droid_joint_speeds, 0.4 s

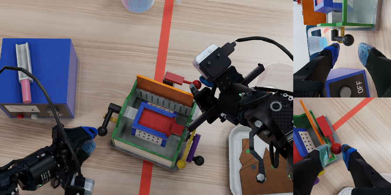R joints 38 44 -62 82 50 12 -29, 361 -72 138, 48 52 -71, 75 -66 1, 17. L joints 5 -39 38 76 51 12 -19, 256 107 71, 66 -61 -44, -47 11 -87, 28. Camera 57 -20 913, 33 4 -94, 13 -99 0

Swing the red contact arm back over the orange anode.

[-0.33, -0.17, 0.01, 0.51, -0.14, -1.22, -0.21, 0.95, 0.00, 0.00, 0.00, 0.00, 0.00, 0.00, 0.00, 0.69]
